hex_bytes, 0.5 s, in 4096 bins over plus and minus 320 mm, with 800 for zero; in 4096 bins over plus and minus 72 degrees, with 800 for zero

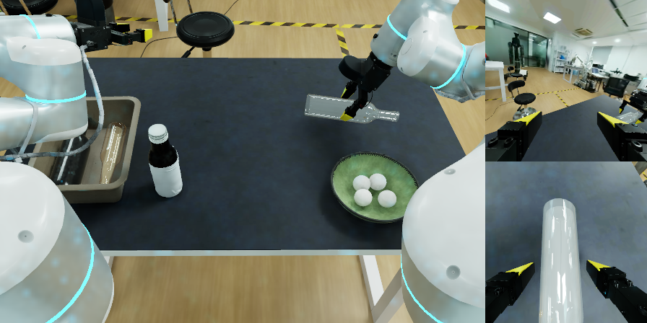R 292 754 856, -37 93 6, 19 1 98, 82. L -246 532 877, 62 30 72, 78 -18 -59, 82. Camera 789, 1 75 66, 100 -1 0

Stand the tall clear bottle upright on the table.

7F47FD8248007FC80B7FC800800800800800800000
